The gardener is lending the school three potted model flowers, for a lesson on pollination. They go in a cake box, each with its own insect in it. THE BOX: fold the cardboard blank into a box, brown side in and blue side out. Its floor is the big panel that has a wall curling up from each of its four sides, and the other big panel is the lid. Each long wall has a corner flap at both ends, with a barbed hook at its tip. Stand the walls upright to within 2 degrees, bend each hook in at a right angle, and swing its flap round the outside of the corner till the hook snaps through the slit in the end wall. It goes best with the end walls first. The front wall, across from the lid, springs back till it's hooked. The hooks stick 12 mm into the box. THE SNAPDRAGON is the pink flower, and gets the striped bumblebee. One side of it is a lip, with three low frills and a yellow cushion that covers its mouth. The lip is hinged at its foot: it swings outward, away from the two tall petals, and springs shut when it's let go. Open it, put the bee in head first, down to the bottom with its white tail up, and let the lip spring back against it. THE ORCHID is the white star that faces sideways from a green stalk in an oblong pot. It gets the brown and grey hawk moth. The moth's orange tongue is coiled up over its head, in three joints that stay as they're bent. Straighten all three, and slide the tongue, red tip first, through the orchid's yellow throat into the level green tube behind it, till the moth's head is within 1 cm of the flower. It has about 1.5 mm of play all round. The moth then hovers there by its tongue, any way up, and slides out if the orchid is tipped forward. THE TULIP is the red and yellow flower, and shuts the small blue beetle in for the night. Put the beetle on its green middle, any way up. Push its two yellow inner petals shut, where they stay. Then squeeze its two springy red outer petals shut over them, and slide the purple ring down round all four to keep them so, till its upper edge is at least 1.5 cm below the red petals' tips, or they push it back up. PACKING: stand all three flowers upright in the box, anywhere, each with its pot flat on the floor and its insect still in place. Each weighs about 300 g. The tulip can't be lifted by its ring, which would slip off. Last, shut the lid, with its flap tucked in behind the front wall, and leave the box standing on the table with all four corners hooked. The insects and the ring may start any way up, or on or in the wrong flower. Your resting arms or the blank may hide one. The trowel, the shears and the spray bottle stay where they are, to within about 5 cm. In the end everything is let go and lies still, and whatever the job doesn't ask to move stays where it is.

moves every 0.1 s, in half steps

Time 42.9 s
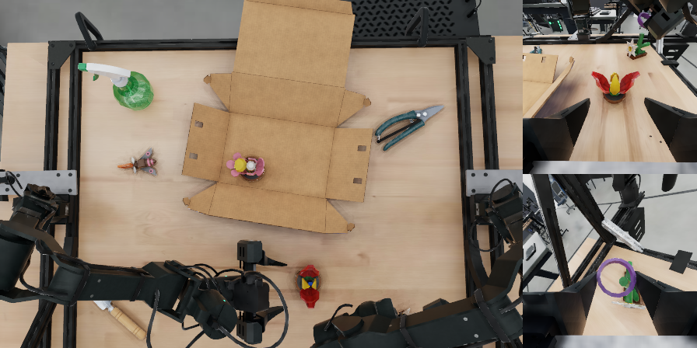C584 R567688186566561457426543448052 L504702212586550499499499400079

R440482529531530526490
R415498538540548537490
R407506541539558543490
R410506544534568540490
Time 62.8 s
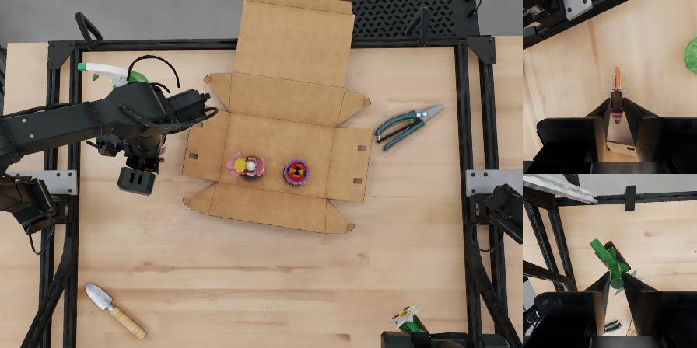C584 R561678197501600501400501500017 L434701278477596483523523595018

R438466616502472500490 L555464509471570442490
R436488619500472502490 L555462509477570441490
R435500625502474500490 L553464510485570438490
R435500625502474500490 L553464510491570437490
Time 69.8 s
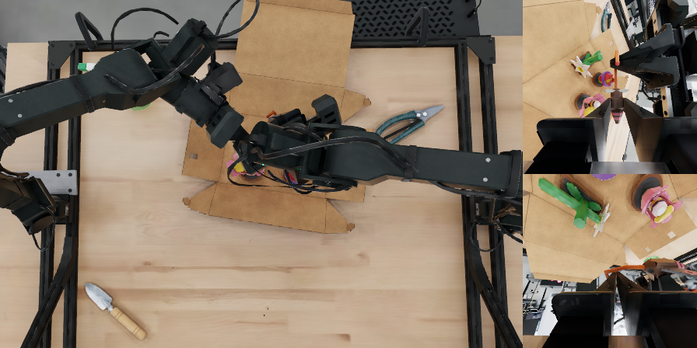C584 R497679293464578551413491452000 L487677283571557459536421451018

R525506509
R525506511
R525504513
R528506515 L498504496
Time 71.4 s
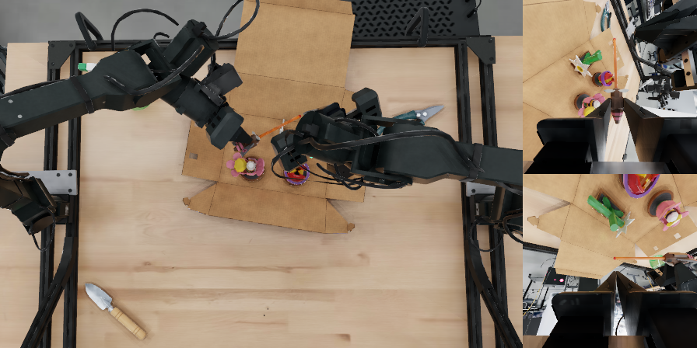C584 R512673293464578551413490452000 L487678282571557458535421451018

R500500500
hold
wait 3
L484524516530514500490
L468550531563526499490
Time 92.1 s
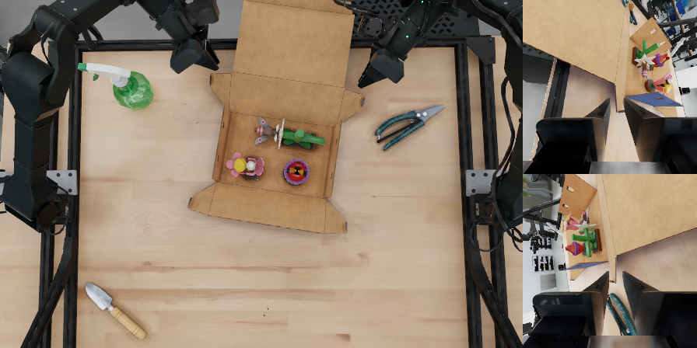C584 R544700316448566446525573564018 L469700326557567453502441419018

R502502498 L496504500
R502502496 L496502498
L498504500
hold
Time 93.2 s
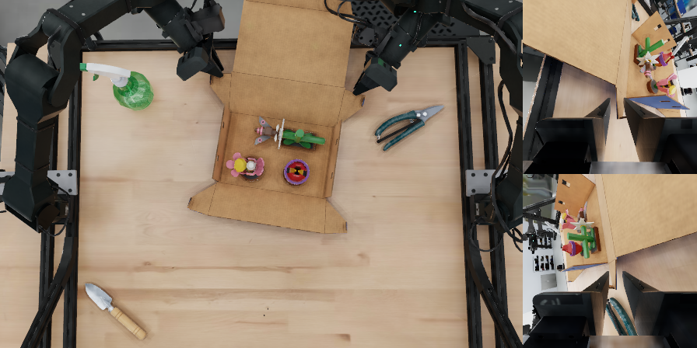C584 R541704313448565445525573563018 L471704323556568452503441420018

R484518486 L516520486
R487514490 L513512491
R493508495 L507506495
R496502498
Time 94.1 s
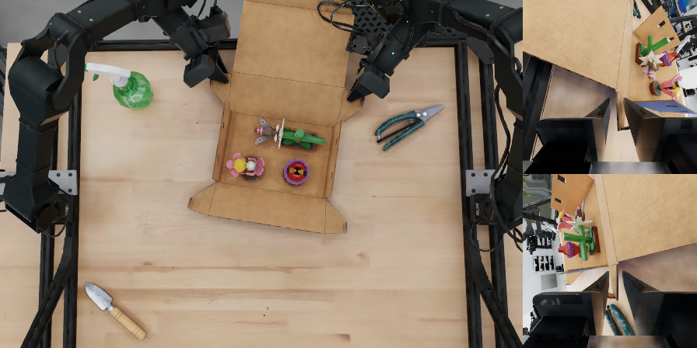C584 R539706311448565445526573563014 L473706321556568452503441420013

R500500500500500500481 L500500500500500498482
R500498500500500500492 L500498500500500498492
L500502502500500500493
L500502500500502500493
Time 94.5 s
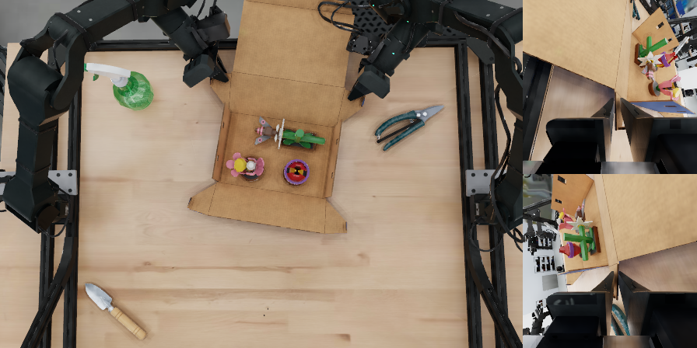C584 R540706310448565445526574562005 L473706321556567452503440420008

hold
hold
hold
R499494492514500498496 L499492494508500499493
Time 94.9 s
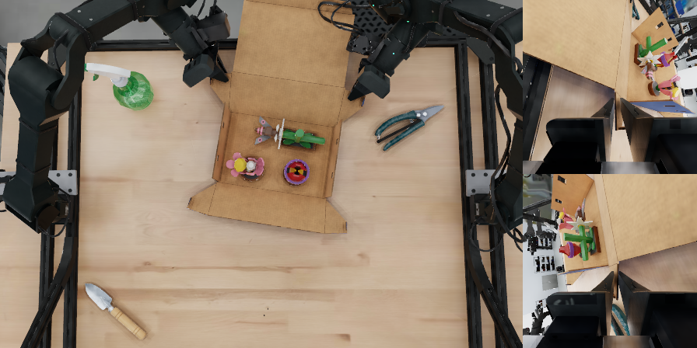C584 R540706310448566446526573564005 L473706321557567452502441420008

R496484485527500495496 L498482484516500498493
R496480483535502494496 L496480479520498498493
R494480479535500496496 L497482475518500498494
R495482477535500496496 L497482475521500496494
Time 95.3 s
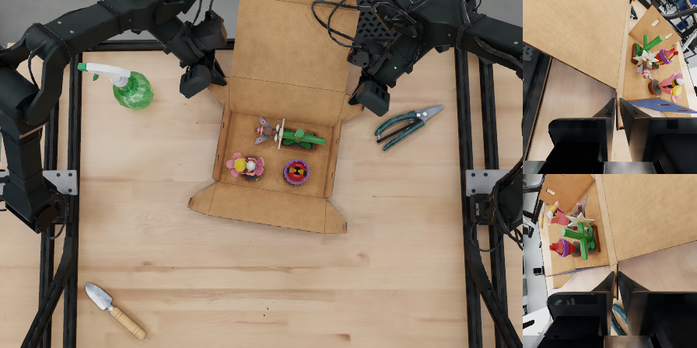C584 R539702307451579463529555579004 L473702317558572462501452412005

R495486475535500494497 L497484473521500496495
R497490475535502494497 L495488473521500496496
R495490475535502494497 L495490471523500497497
R495494473537500494498 L495494471531500496497
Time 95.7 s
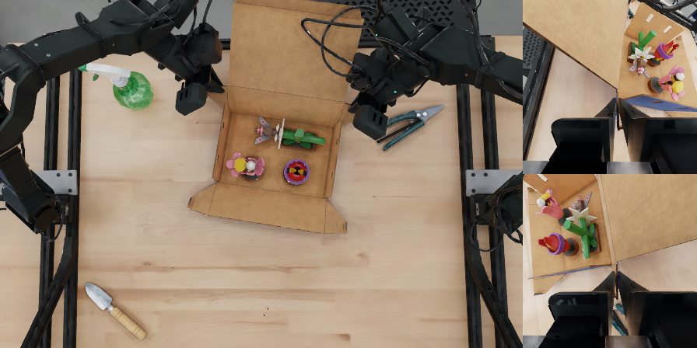C584 R538699302454588484530532590003 L472699312560575474500468405003

R495496475539500494498 L495496473537498494498
R495498477535500496498 L497498475535498494498
R496498481531502496498 L497502477531498496498
R496500483527502495498 L498502482527500497498
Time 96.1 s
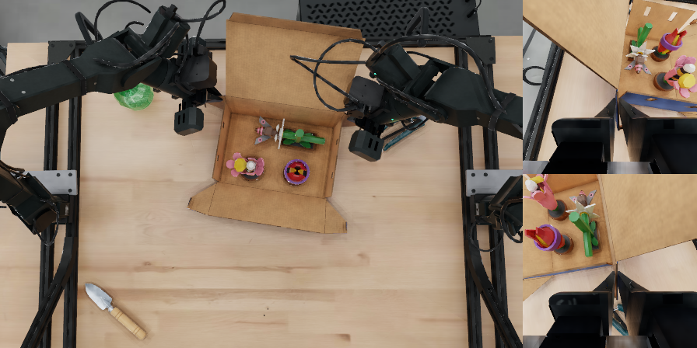C584 R537698297457590505531509595003 L471698308563577493500491400002

R498502486525502495498 L498502484525500497498
R497502490514500498498 L497504490514500500498
R498502496 L499504494
R500504498
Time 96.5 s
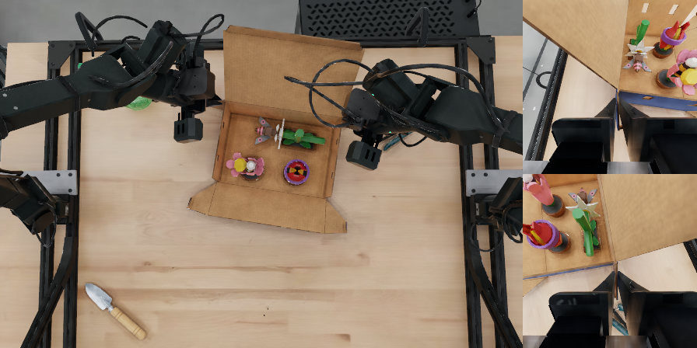C584 R537698296459590514531500595003 L471698306564577499499500400002

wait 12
L500502498498500500514
L500502498498500500511
L500502498500500502508
hold
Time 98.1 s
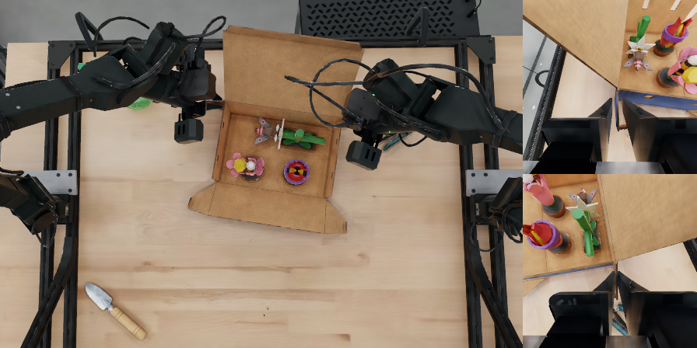C584 R537698296458590514531500595003 L471699306563578499499499400013

hold
hold
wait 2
L482480500
L464460500
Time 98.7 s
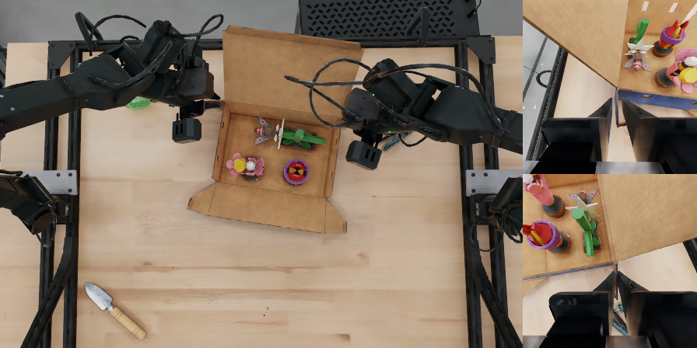C584 R537698296458590514531500595003 L469696306563578500500500400013

L469468521499516508500
L485486541500530516500
L496516534501524512500
L498542514501512506500
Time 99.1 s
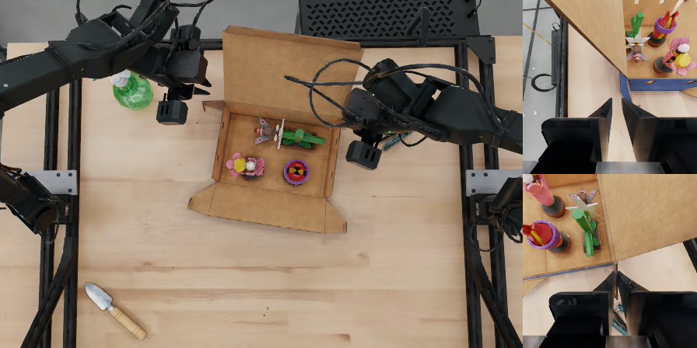C584 R537698296458590514531500595003 L466695312557581491485499401013

L498538484
L496518467
L499506456
L505502454
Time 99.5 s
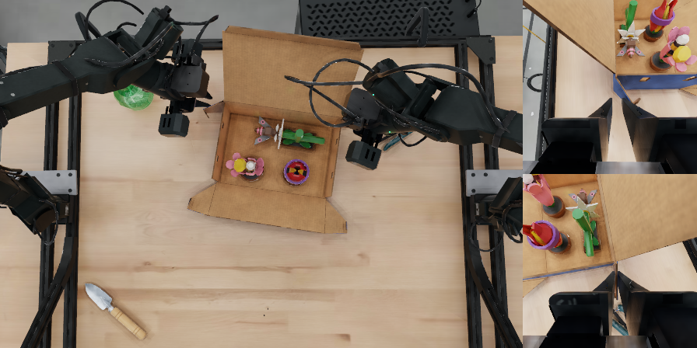C584 R537698296458590514531500595003 L465699305557582490484499401013

L512500463
L517500472
L518500480498500500500
L518500486
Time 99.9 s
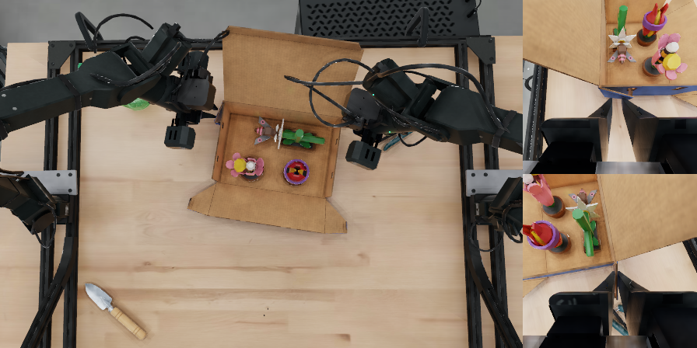C584 R537698296458590514531500595003 L468699300557582490484499401013

L517500490
L519500492
L513502495
L504500498
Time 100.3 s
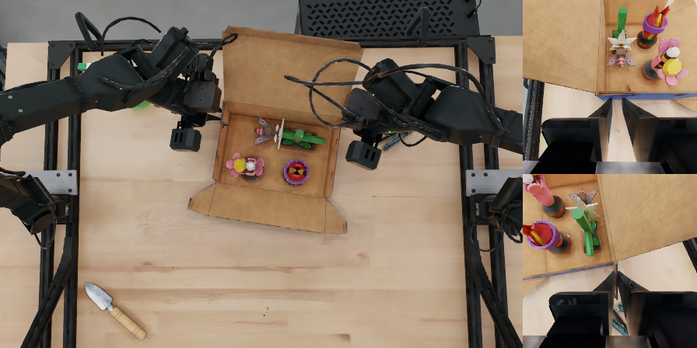C584 R537698296458590514531500595003 L470699299556582491486498401013

L504500498
L504498496
L504498496
hold
L504500498
hold
L504498496
hold
L504498498
L504498498
hold
R502502498498500498514 L502498498
R502500498500500498511 L502500496
R500500500500500500508
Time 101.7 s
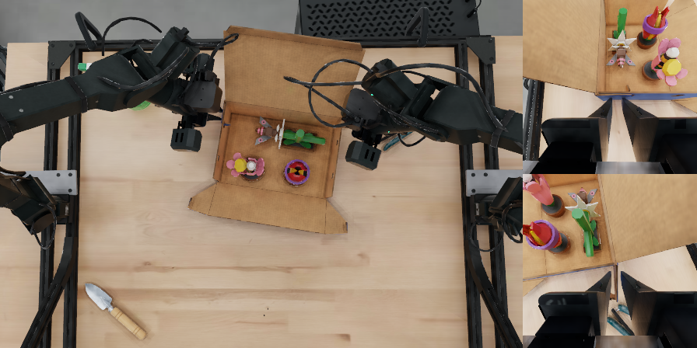C584 R537699296459590513531500595013 L471699299556582491485499401013

hold
hold
hold
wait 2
R513476495
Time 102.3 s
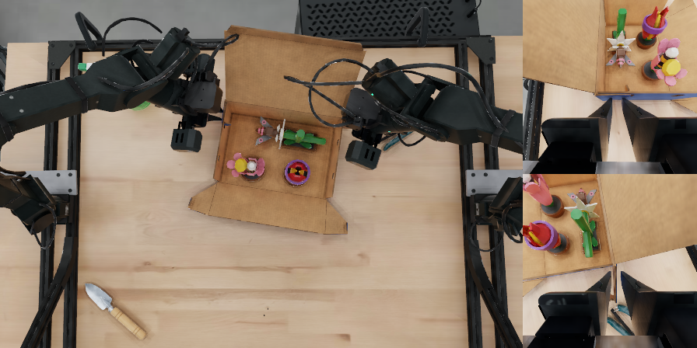C584 R537698296459590514531500595013 L471699299556582490485499401013

R525452493
R526458515504484515500
R526480537507468529500
R517518530505474525500
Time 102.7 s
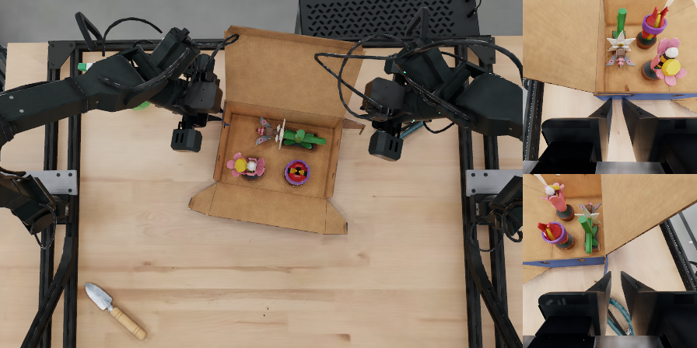C584 R542692300447584510519501598013 L471699299556582490485499401013

R505542513503488512500
R498540484
R496520467
R487508458
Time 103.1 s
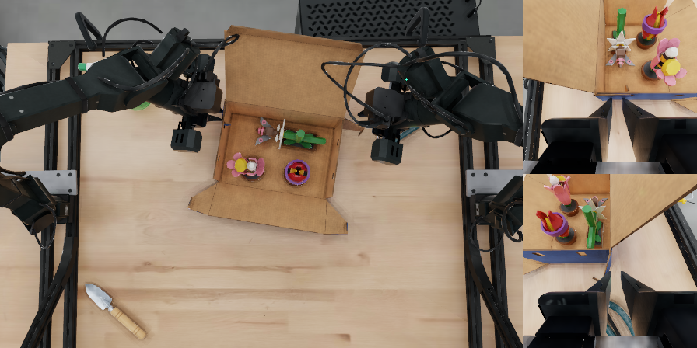C584 R542698296444582508516501599013 L471699299556582490485499401013

R481502459
R477500469
R477500477
R475498487
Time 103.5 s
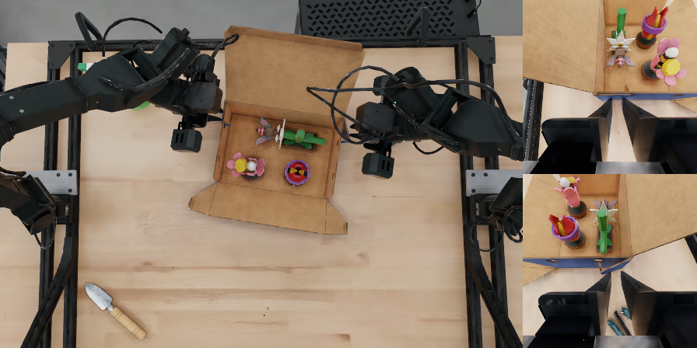C584 R537698291444583509516500599013 L471699299556582490485499401013

R479500491
R480500498
R480500500
R484498500
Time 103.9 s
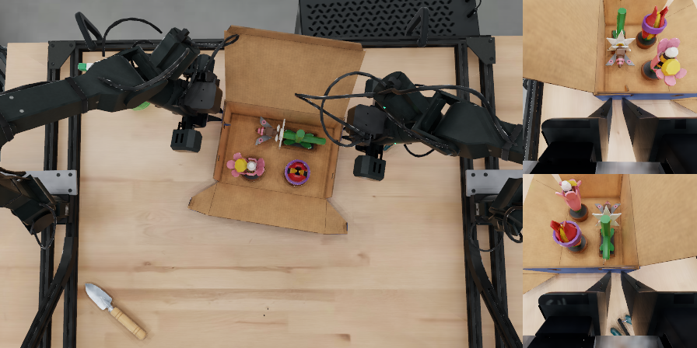C584 R534699290445583509517501599013 L471699299556582490485499401013

R494498501
R496498502
R496498502
R496496502
R496498500
R496498500
R496498502
R494496501
R496498500
R496496500
R496498502
R496498500
R496496500
R496496502
hold
R496496502
R496498500
R496498500
R496498500
R496498500
R496498500
R494496501
R496498500
R496498500
R512468487499500494506 L481470492503500506506
R527438473498502486506 L462440483509502513506
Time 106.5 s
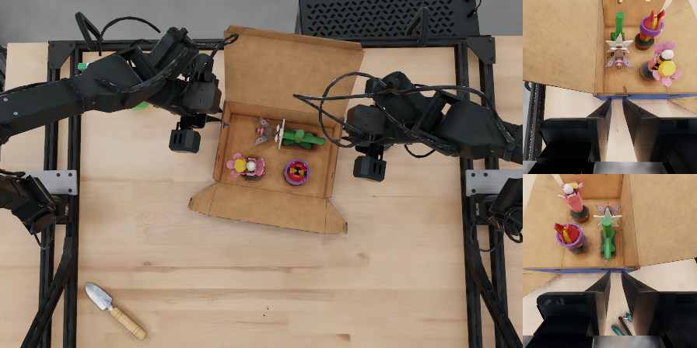C584 R535695288447584508516501599016 L470695298555583491484500401016

R514436429506504466500 L461440441523502525500
R501456389512504449500 L462462397532504538500
R489476372528502449500 L469486373544504533500
R489494368537500456500 L467498373550504524500
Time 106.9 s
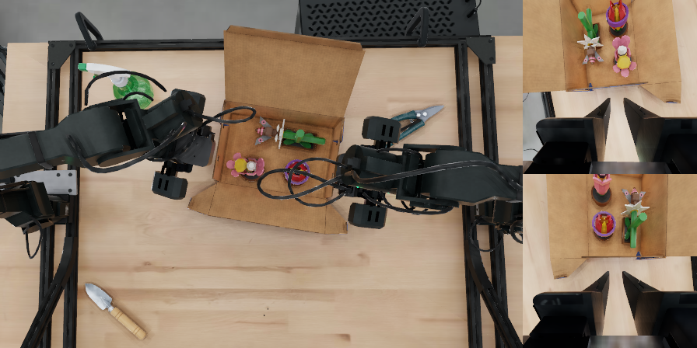C584 R535687267476595520515483597018 L463687277536593511476520405018

R490502366552492470500 L467508371555506511500
R487500370561486481500 L467508373556506501500
R489530390563480497500 L472536394554508488500
R488558410562474507500 L480562415551510478500
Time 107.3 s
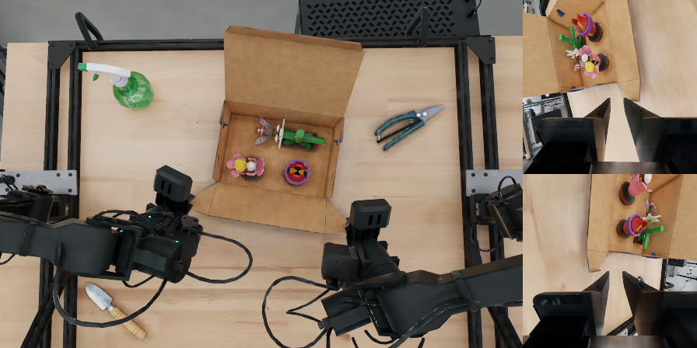C584 R533691242481581555501444583018 L458691254540581543471556422018

R491568443549476514500 L486568446539510476500
R493558461536478516500 L492558465529510479500
R498532486517488508500 L495534489515504490500
R496510496505496505500 L496512500506500497500
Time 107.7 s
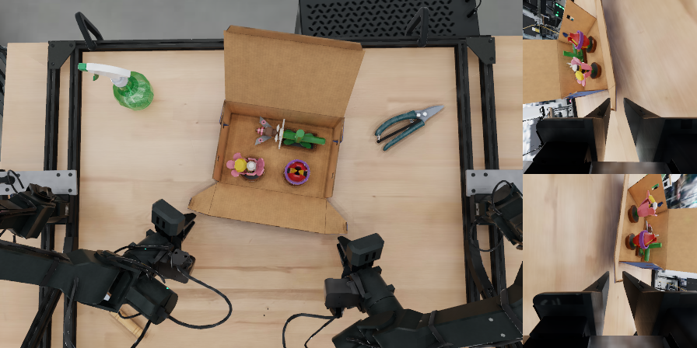C584 R531700235467566567497428569018 L457701247553567552474571435018

L498500504
L495500505
hold
L500500504
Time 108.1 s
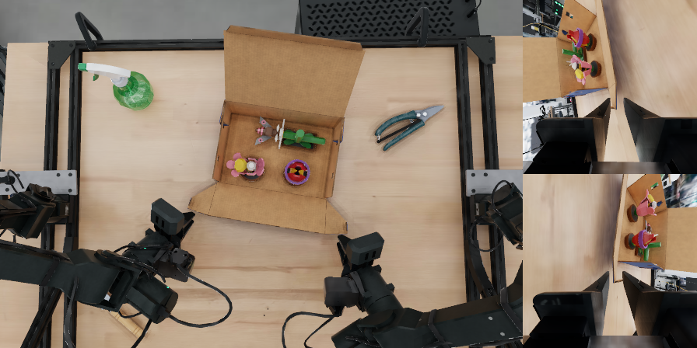C584 R531700236467566568497428569018 L457701247552567553474571435018

hold
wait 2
R497510510 L507510509
R492518519 L514518516
R487522525 L518522518
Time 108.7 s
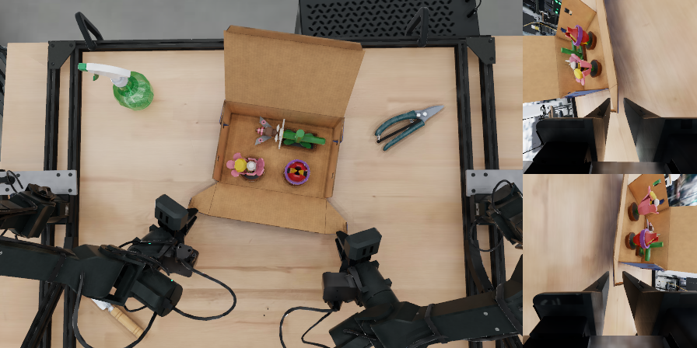C584 R530702238467566568497427569018 L458703249552567553474572435018

R487522525 L520524520
R490518519 L516518516
R492516515 L513514512
R495506507 L505508505
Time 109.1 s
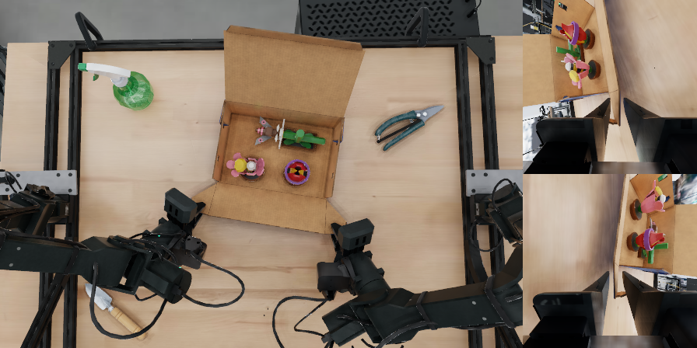C584 R529706242467566568496428569018 L461706252552567553474572435018

R500504502 L502504500
hold
hold
hold
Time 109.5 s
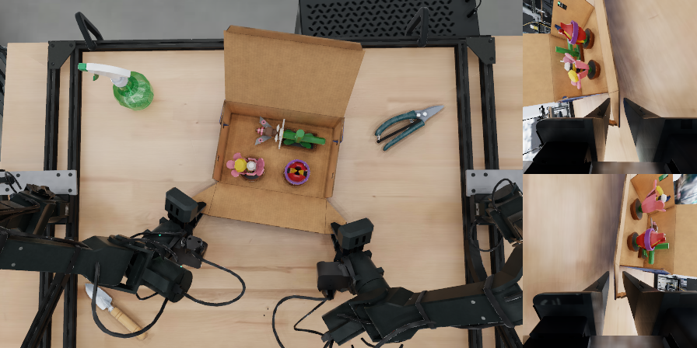C584 R529706242467566568496427569018 L461706252552567553474572435018

hold
hold
R500500500500500500482 L498500500500500500482
R498500500500502500482 L500500500500500498482
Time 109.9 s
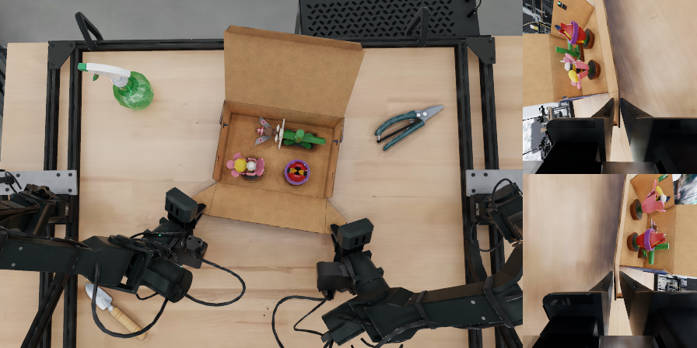C584 R529706242467566568496427568007 L461706252552566554475572435006

R500500502500502500492 L500500500500500500492
hold
hold
hold
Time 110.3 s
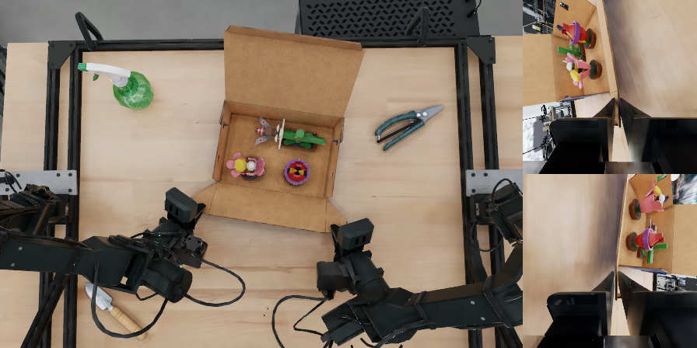C584 R529705242467565568497427568004 L461706253552566554475572436005

hold
hold
R501492508486500502496 L501492508488500501496
R502486514473500503496 L502482514473502503496
R502482520465498504497 L504480521467502506496
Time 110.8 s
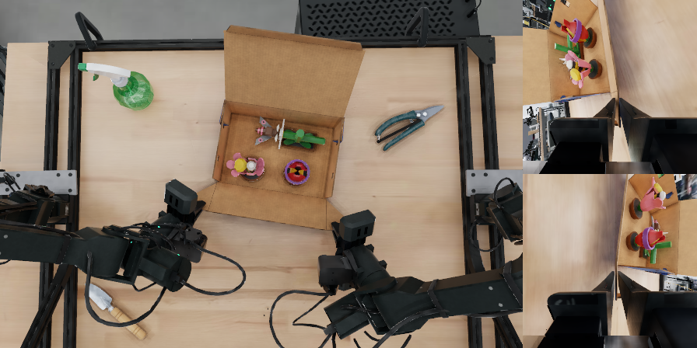C584 R529703244466573560498436577004 L462704254551573546474564427004

R504484521465498504497 L506480521467502506497
R503484523467500504497 L503484523467502504497
R503486527467500504497 L503486525467502504497
R505488527465500506498 L505486527469502504497
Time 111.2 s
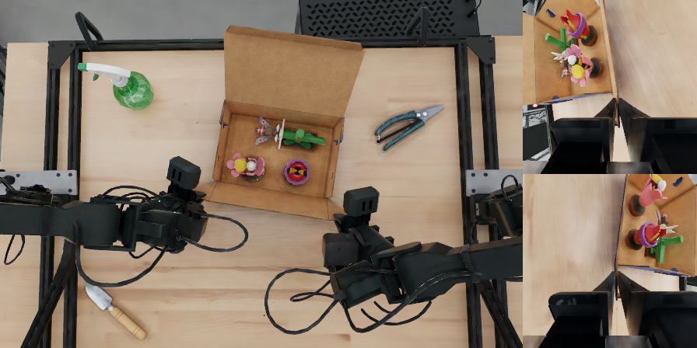C584 R529700248463584541500456590003 L462701259549583527472544414003

R505490527465500506498 L505490527469502506498
R503494527465500506498 L503492527467502508498
R503496525463500504498 L503494525463502508498
R503498525465498504498 L503496523465502506498
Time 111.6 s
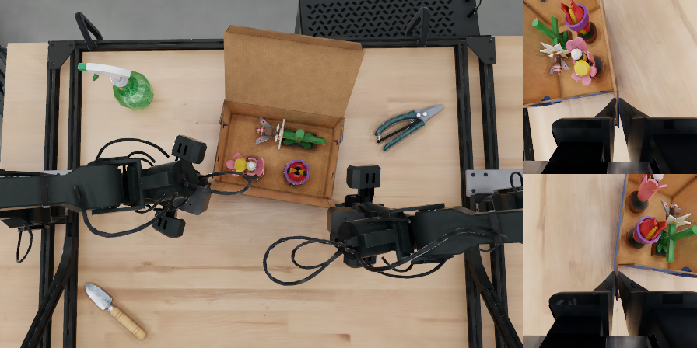C584 R530699253460590519502480598002 L463699263545589504470519407003

R503500523467498504498 L503498523467502504498
R504500519471500505498 L502500518473500505498
R502500514475500505498 L500500514477500505498
R501502508488500503498 L501500508488500503498
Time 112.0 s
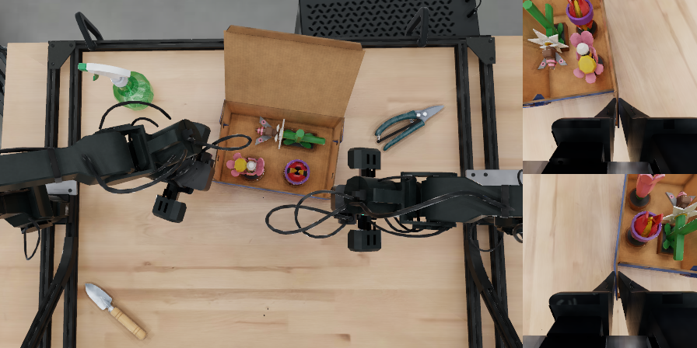C584 R531698256457590501502499600002 L464699267543590488471501404002

L500502504
hold
hold
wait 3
L498502500500500502514
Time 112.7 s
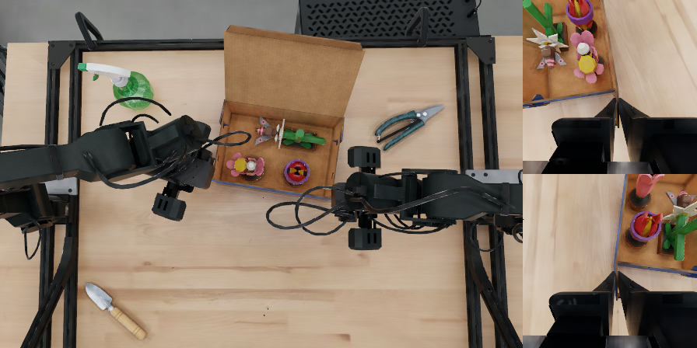C584 R531698256457590501502500600002 L464699267542590487470500405003

L498502502500500502511
L500500502500500500508
hold
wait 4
L490476503
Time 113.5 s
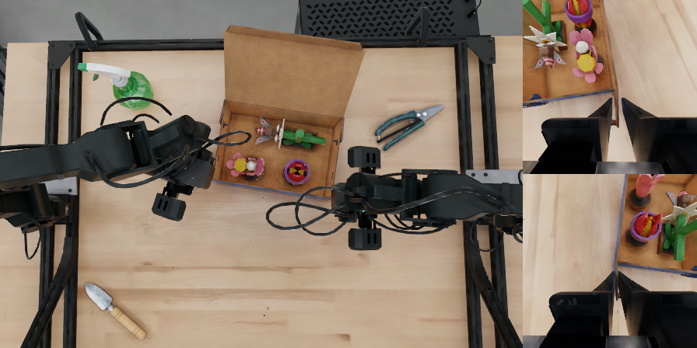C584 R531698256457590501502500600002 L463699267542590486470499404013

L477452505
L471462487496484483500
L472484464490470469500
L487518470491476475500
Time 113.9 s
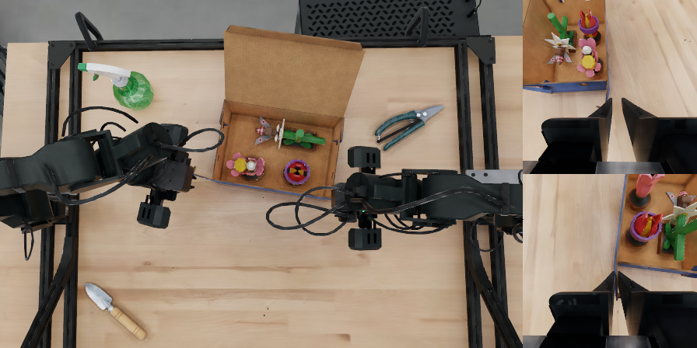C584 R531698256457590501502500600002 L458693263554583489482499402013

L497542490495490489500
L502536518
L504518535
L513504542
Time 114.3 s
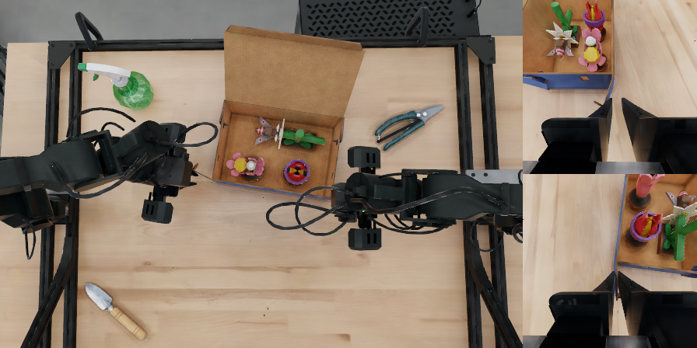C584 R531698256457590501502500600002 L459699267557582490485498401013

L519502541
L523500531
L525498523
L523500513
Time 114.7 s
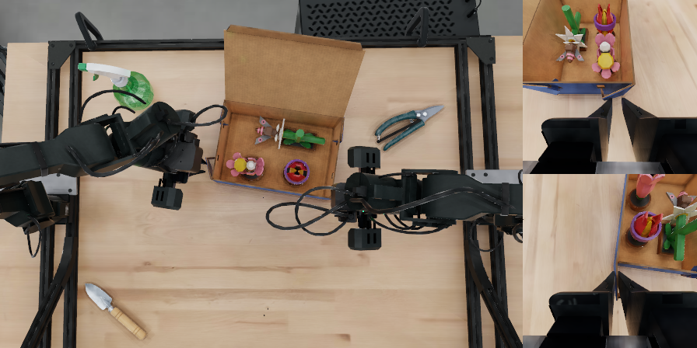C584 R531698256456590501502500600002 L463699272557582489485498401013

L521500507
L520500502
L522498501
L512500499
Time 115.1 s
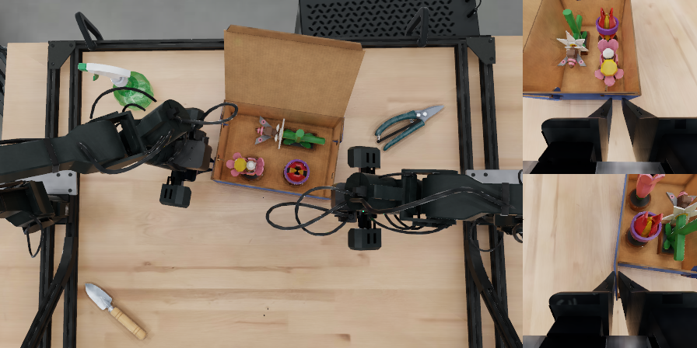C584 R531698256457590501502500600002 L466699273556582489485498401013

L504500500
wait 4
L504498500
hold
L504498500
hold
L504498500
L504498500
hold
hold
R502500500500500498514
R502500500500500498511 L504498498
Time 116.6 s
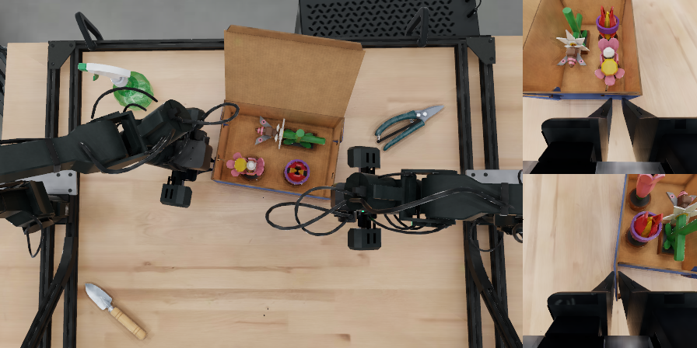C584 R531699257457590501502500600008 L467699273556582490485498401013

R500500502500500500509
hold
hold
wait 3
R512476499
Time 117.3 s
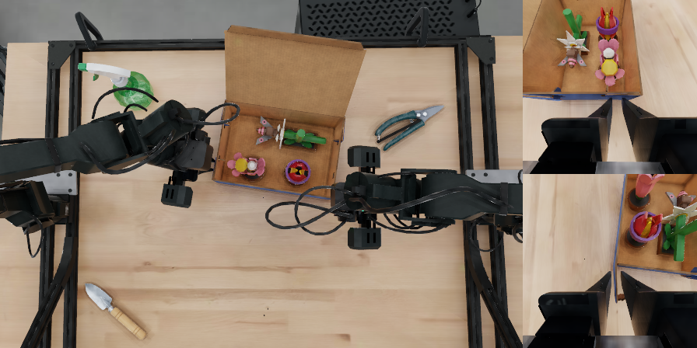C584 R531698257457590501502499600013 L467699273556582490485498401013

R525452497
R521460478500516518500
R513480459498532534500
R504516466497526526500
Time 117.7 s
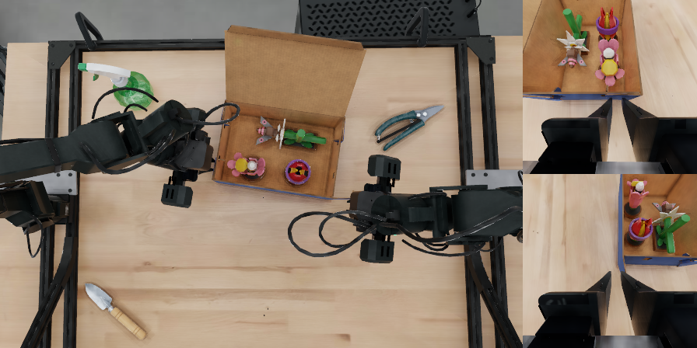C584 R535693252446584507514501599013 L467699273556582490485498401013

R499540488499510512500
R502536516
R504518537
R501506544
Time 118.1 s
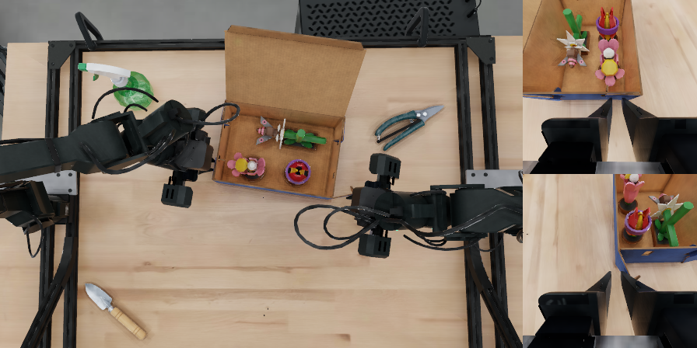C584 R535698255444582508516501599013 L467699273556582490485498401013

R495500544
R488500537
R480498530
R480496520
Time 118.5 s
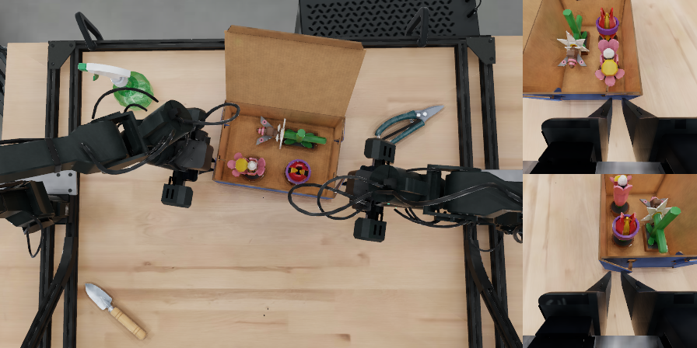C584 R533698262444583508516502599013 L467699273556582490485498401013

R482498514
R481498510
R479498506
R485498504
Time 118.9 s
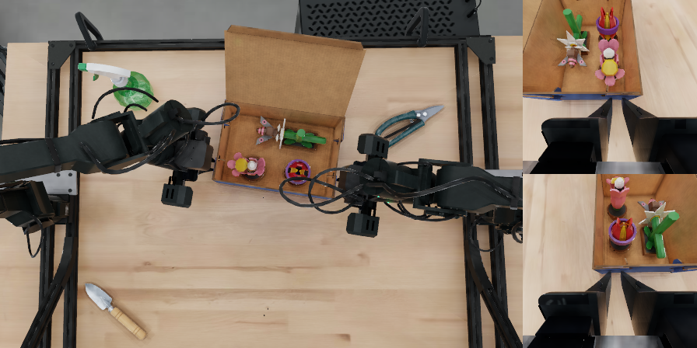C584 R530699264445583508516502599013 L467699273556582490485498401013

R494498501
R494494501
R494494501
R496496502
R494494501
R494494501
R494496501
R494496501
R496496502
R494494501
R494494501
R494496501
R494494501
R494494499
R494496501
R510466499502500504487 L484468516499500494507
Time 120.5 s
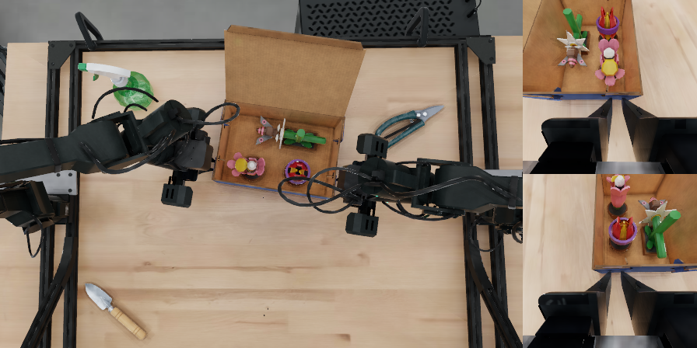C584 R530698264445583507516502599009 L467698274557582489485498401014

R528438499502502504487 L470438533495498487507
R526406505501500508495 L486418571491496471505
R521392511501500510500 L507418597487496460500
R523396525503500512500 L515416615487496454500
